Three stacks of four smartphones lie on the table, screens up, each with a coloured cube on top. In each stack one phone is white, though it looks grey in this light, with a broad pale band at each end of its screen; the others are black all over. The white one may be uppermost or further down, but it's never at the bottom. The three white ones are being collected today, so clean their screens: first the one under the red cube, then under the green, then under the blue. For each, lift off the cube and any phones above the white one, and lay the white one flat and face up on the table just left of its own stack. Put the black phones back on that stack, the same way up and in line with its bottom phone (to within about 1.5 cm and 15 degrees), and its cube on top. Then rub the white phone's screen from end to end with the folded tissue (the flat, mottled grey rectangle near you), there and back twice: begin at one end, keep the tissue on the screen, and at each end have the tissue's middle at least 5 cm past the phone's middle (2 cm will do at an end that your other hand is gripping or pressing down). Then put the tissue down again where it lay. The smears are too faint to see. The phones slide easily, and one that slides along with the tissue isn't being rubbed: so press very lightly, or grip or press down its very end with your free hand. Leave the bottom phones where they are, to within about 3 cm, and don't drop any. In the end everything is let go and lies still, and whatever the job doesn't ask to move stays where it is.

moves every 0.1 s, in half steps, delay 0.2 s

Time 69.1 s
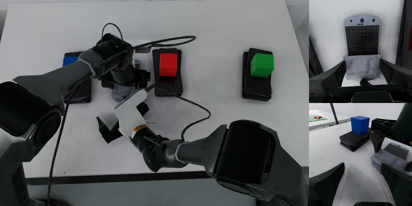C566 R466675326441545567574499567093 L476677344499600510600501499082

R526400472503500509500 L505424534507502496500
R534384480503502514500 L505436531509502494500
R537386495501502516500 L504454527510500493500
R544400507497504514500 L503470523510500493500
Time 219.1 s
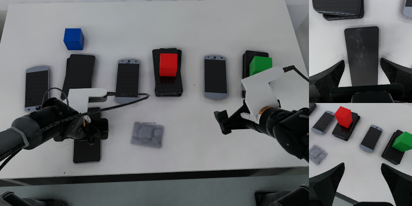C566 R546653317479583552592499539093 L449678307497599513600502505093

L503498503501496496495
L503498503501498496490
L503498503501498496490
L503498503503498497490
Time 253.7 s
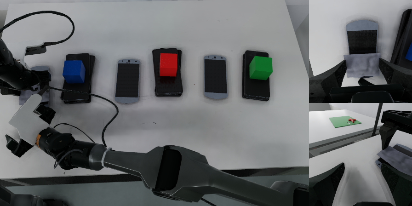C566 R403675315423546545551500586093 L409674339498600508599501516082

R520552511493510490500 L503518497
R520552511493510490500 L503518497
R520552511493510490500 L503518497
R520552511493510490500 L503518497
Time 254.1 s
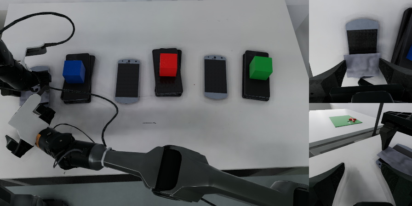C566 R403675315423546545550500586093 L409674338498600508599501516082

R520552511493510490500 L503514497
R520550511493510490500 L501508499
R518548510494510491500
R518548510496510490500
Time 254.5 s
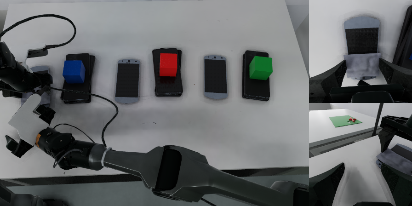C566 R403675315423546545550500586093 L409676338498600507599501516082

R518548510494510491500 L500504497
R518548510496508490500 L500504497
R517546509494508491500
R517546509496508490500 L499502501
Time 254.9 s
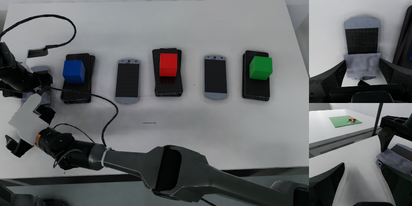C566 R403674315424546545551500586093 L409676338498600507599501516082

R517546509496508490500 L500500506
R517546509496508490500 L497500517
R517544509496506490500 L496498527
R516544507496506490500 L494498542
R517544509494506491500 L491496551
R515544510494508491500 L490494555
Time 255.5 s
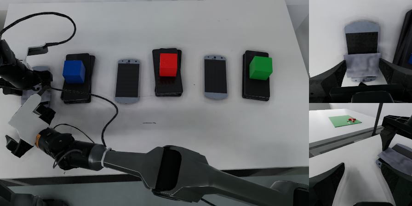C566 R403675315424547545551500586093 L409676341498600508599500516082

R515546510494508491500 L490490555
R517546511494508491500 L490490555
R517544509497506491500 L490490555
R517546509496506490500 L488488551
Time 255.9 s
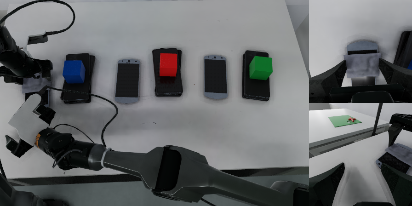C566 R403675315424547545551500586093 L407676350499600508599500516081

R517546509496508490500 L490490547
R517544509496506493500 L491490537
R514542509496506493500 L491488528
R516544507496506493500 L493490516
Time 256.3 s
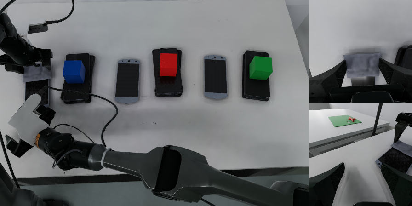C566 R403675315424547545551500586093 L406676359499600507599499516081

R517544509494506491500 L494492506
R516544507494506491500 L496494493
R516544507494506491500 L499496484
R514542509497506491500 L502500467
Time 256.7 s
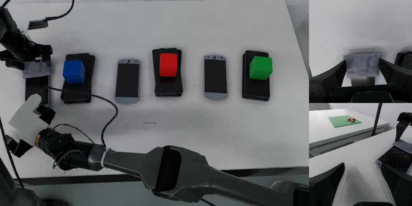C566 R403675315424546546551500586093 L406676362499600507599499516081

R514542509496506493500 L503502452
R514542509496506493500 L506502435
R516542507494506491500 L508502428493500501500
R516542507494506491500 L508504425493502501500
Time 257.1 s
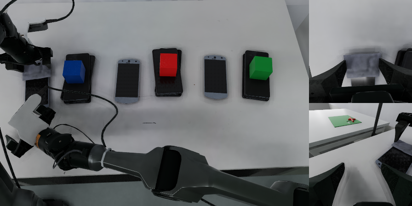C566 R403675315424547546551500586093 L406676359498599510599500517081

R516542507494506491500 L509504424493502501500
R514542509496506493500 L508504425494502500500
R514542509496506493500 L506506432493502499500
R514542509496506493500 L506504443493502499500
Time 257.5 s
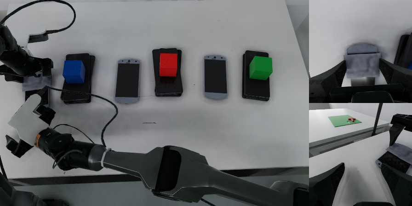C566 R403675315424547546551499586093 L408677350498600510599500517082

R514542509494506491500 L505502451493500499500
R514542509494506491500 L505502453493500499500
R514542509496506493500 L503502458493498499500
R514542509496506493500 L502502462494500500500
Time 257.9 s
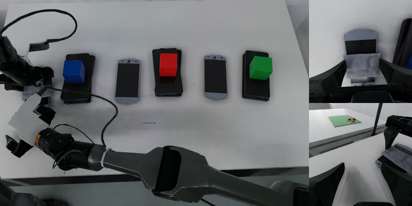C566 R403675315424547546551499586093 L409677343498600510599500515082

R514542509496506493500 L502502467
R516544507496504493500 L502502467
R516542507496504493500 L502502467494500500500
R516544507496506493500 L500504469494500500500
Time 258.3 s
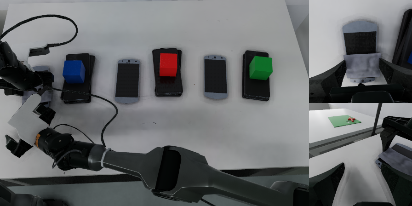C566 R403675315424547546552500586093 L410677340498600509599501515082

R515544510494506491500 L500504475494500500500
R517544509494506491500 L499502479493498499500
R517544509496506490500 L497502483493498499500
R514542509496506493500 L497504483494500500500
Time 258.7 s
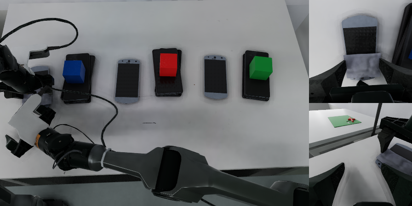C566 R403675315424547546552500586093 L410677338498600510599501516082

R514542509496506493500 L497504483
R514542509496504493500 L497504483493500499500
R516542507494506491500 L500500500500500500500
R514544509494506491500 L500500500
R515544510494506491500
R514542509496504493500
R514542509496504493500
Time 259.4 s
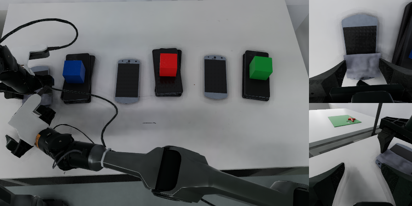C566 R403675315424547546552500586093 L410677337498600509599501516081

R516544507496506493500
R515544510496506493500
R515544510496506493500
R517544509494506491500
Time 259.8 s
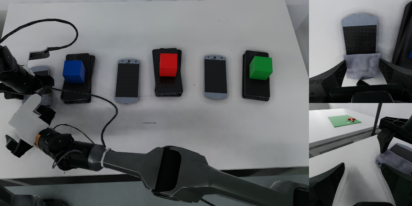C566 R403675315424547546552500586093 L410677337498600509599501516081

R517544509496506490500
R517544509496504490500
R514544509497504491500
R514542509496504493500
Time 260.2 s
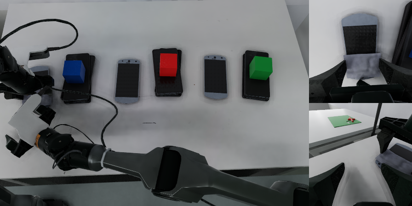C566 R403675315424547546552500586093 L410677337498600509599501516081

R515542510496506493500
R515544510494506491500 L497498508496500499500
R515544510494506491500 L496498518493498499500
R515544510496506493500 L493494532493498499500
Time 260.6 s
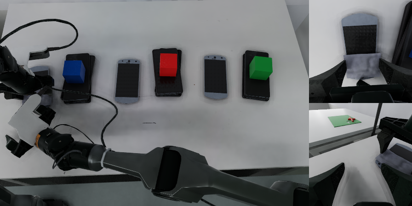C566 R403675315424547546552500586093 L410677337498600509599501516081

R514542509496506493500 L490492547
R514542509496506493500 L488492556
R515544510497506491500 L487490564
R516544507497504491500 L487490566
